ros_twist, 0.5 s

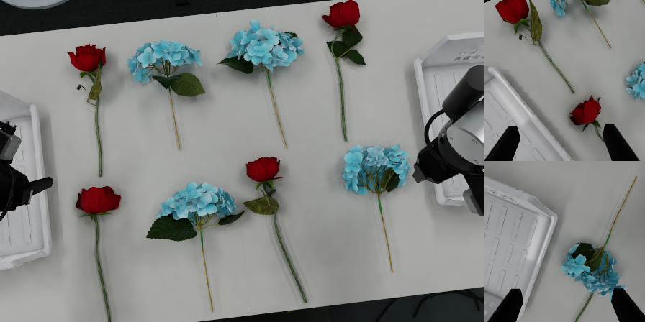R 306 -395 211, -13 -14 -98, -36 93 -9, 90. L 375 379 196, 35 -38 -86, -58 -81 12, 89. Camera 231 -16 962, 16 -2 -99, -11 -99 0

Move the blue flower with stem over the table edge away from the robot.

right_twist: {linear: {x: 0.000, y: 0.000, z: 0.000}, angular: {x: 0.00, y: 0.00, z: 0.00}}
right_gripper: {position: 0.091}
left_twist: {linear: {x: 0.000, y: -0.003, z: 0.001}, angular: {x: 0.00, y: 0.00, z: -0.01}}
left_gripper: {position: 0.090}
